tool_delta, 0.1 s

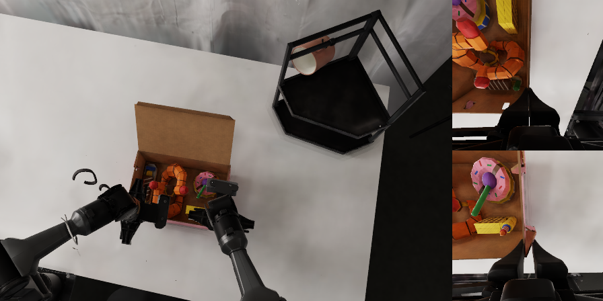R -12 1180 140, 0 100 -1, 99 0 -16, 15. L -231 1177 162, 1 100 2, -17 2 -99, 2. Camera 1272, 0 96 28, 100 0 0

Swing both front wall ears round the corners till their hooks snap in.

R503496497500501501490 L500500500500500500498
